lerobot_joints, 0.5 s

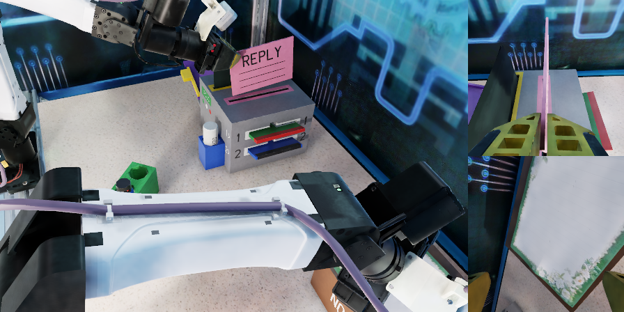R joints -7 106 94 -39 -6 66, 495 -343 187, 62 4 -78, -73 -33 -60, 91. L joints -23 92 73 -5 -19 -9, 474 158 261, 92 -4 -39, -5 -100 0, 2. Camera 160 -514 658, 32 67 -67, 91 -41 3
{"right_j1.pos": -7.1, "right_j2.pos": 106.0, "right_j3.pos": 93.8, "right_j4.pos": -39.4, "right_j5.pos": -6.2, "right_j6.pos": 65.9, "right_grip.pos": 98, "left_j1.pos": -23.4, "left_j2.pos": 92.1, "left_j3.pos": 73.1, "left_j4.pos": -5.3, "left_j5.pos": -19.4, "left_j6.pos": -8.5, "left_grip.pos": 2}

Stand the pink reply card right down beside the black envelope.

{"right_j1.pos": -9.8, "right_j2.pos": 110.6, "right_j3.pos": 98.1, "right_j4.pos": -47.9, "right_j5.pos": -3.6, "right_j6.pos": 83.3, "right_grip.pos": 99, "left_j1.pos": -23.3, "left_j2.pos": 92.3, "left_j3.pos": 71.3, "left_j4.pos": -2.5, "left_j5.pos": -20.7, "left_j6.pos": -9.3, "left_grip.pos": 1}
